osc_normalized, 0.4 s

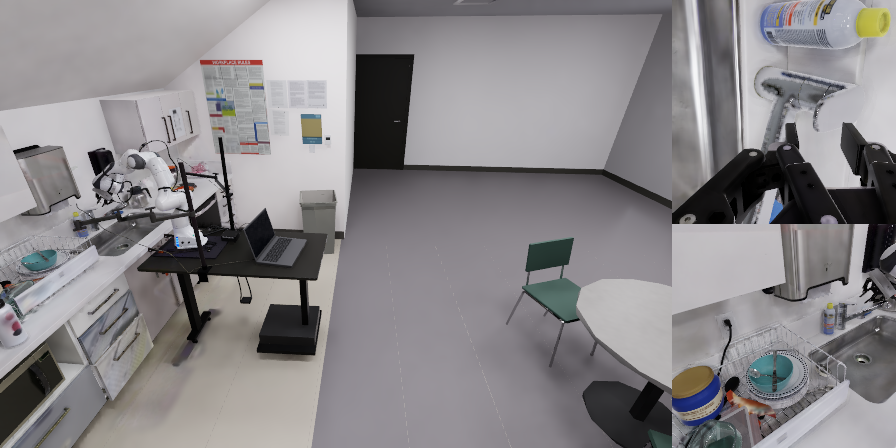R 734 -217 241, 66 1 -75, 75 1 66, 38. Camera -1224 1974 1231, 6 -89 -45, -100 -6 0

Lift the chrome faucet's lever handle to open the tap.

[0.010, 0.003, -0.021, -0.001, 0.005, 0.006, 0.14]
